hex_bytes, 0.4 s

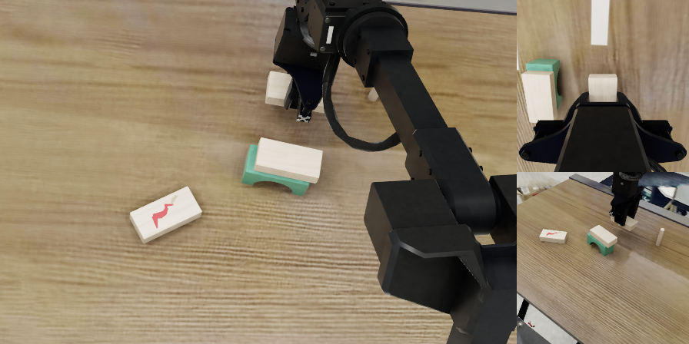R 150 675 388, -1 100 1, 11 -1 99, 27. Camera 729, 15 90 40, 99 -16 0

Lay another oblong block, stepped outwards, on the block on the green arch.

7946256FF7E0800808B56
